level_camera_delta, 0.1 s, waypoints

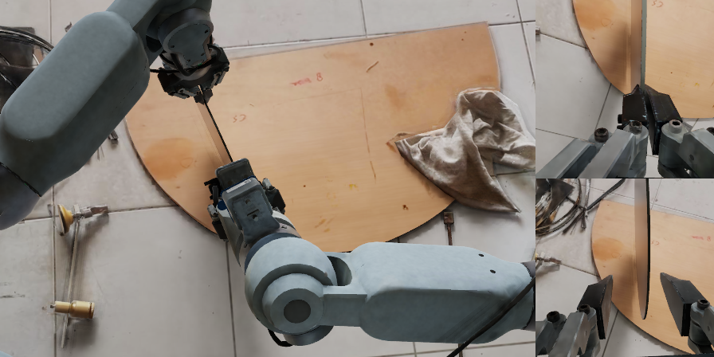R -48 998 310, -24 76 60, 90 -6 43, 42. L -91 1001 439, 5 100 2, 90 -5 42, 3. Camera 1331, 0 95 31, 100 0 0

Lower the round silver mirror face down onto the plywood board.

R495502505501501500501 L494496500501499497497
